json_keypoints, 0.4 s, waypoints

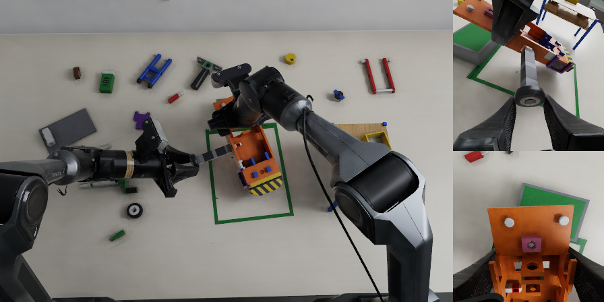R 413 -35 90, 23 14 -96, 38 -92 -4, 80. L 316 76 75, 18 -83 -52, -89 -37 28, 35. Camera 3 3 850, 41 -1 -91, -2 -100 0
{"right": {"points": [384.9, -52.1, 205.5, 394.2, 10.8, 92.1, 432.0, -81.7, 88.0]}, "left": {"points": [294.0, 176.3, 137.8, 291.5, 66.3, 82.7, 339.9, 86.5, 67.3]}}

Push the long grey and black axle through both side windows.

{"right": {"points": [384.8, -51.9, 205.6, 402.3, -8.3, 91.3, 423.9, -62.6, 88.9]}, "left": {"points": [296.6, 171.6, 136.6, 309.6, 68.1, 76.5, 327.4, 75.5, 70.9]}}
